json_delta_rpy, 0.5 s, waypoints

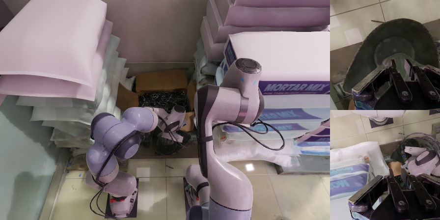R 203 -242 721, 9 -1 -100, 17 99 0, 24. L 326 -64 214, -12 14 -98, 27 96 10, 27. Camera -176 0 1379, 54 -3 -84, -2 -100 2

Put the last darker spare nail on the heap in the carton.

{"right": {"position": {"x": 0.0, "y": -0.2, "z": -0.1}, "rotation": {"roll": 0.1, "pitch": -0.1, "yaw": 0.0}, "grip": 0.28}, "left": {"position": {"x": -57.5, "y": 0.5, "z": 10.6}, "rotation": {"roll": 3.4, "pitch": 0.7, "yaw": 25.5}, "grip": 0.32}}
